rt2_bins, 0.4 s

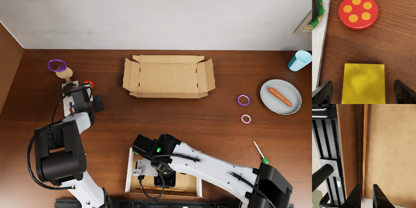R 103 36 113, -25 1 -97, 97 -4 -25, 14. L 439 372 28, 62 20 -76, 31 -95 0, 64. Camera 42 55 868, 42 2 -91, 2 -100 -1

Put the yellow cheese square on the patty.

0 128 128 128 128 128 128 220 128 128 124 128 128 128 84
